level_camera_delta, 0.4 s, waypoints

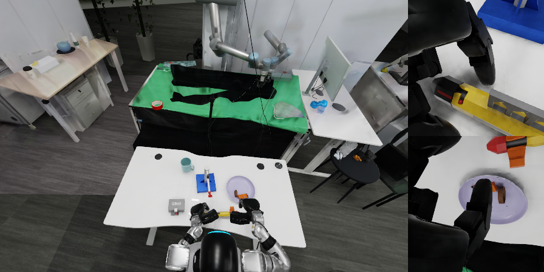R 237 1010 324, -17 98 -6, -26 2 97, 46, tips -11 55 133, -10 112 130, -48 45 62. L 51 1143 347, 47 88 -7, -7 -4 -100, 57, tips 3 -53 133, 2 -120 133, -40 -46 63. Camera 1163, 2 75 66, 100 -2 0

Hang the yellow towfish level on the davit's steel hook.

R500500500500500500506t500501500i500500500 L502503500500501499443t502482498i504516498
